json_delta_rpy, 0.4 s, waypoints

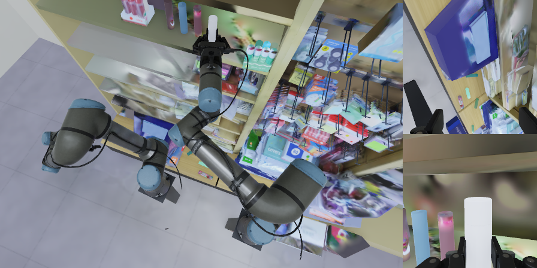R 543 208 1267, 93 36 -1, 36 -93 0, 31. L 100 740 586, 48 -42 -77, 81 -12 57, 88. Camera -68 -25 1875, 34 15 -93, 41 -91 0

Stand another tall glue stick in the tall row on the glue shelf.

{"right": {"position": {"x": 39.3, "y": 14.9, "z": -11.4}, "rotation": {"roll": 0.0, "pitch": -0.6, "yaw": 0.6}, "grip": 0.00}, "left": {"position": {"x": 0.2, "y": 0.1, "z": 0.0}}}
